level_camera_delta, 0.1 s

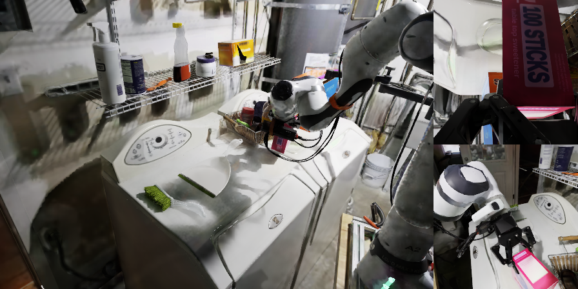R 322 490 1053, 30 67 67, -88 -8 47, 57. Camera 673, 2 50 87, 100 -4 0

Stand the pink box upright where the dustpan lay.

R469498469496501493459
